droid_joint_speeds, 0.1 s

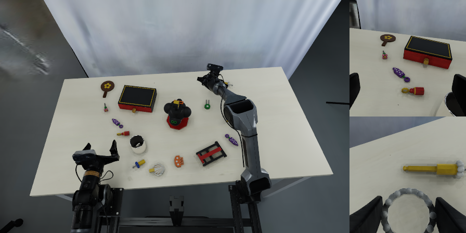R joints 16 135 -101 -42 34 68, 576 -240 81, 62 -25 -75, -39 -92 -2, 55. L joints 1 1 1 -1 19 -6, 182 294 188, 97 0 -24, 3 -99 10, 100. Camera -161 4 934, 53 -2 -85, -5 -100 -1

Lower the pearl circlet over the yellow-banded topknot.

[0.24, -0.43, 0.11, 0.09, 0.17, -0.03, 0.57, 0.00, 0.00, 0.00, 0.00, 0.00, 0.00, 0.00]
